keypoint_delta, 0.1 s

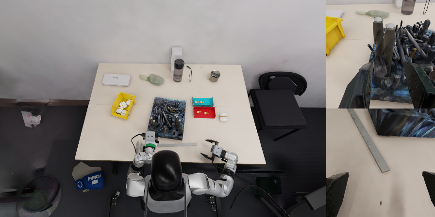R 246 1025 252, -82 35 44, 39 -22 90, 82. L -68 924 329, 6 29 95, 100 0 -7, 35. Camera 1076, -1 89 45, 100 1 0

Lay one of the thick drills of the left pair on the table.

L503498500497498500506498500
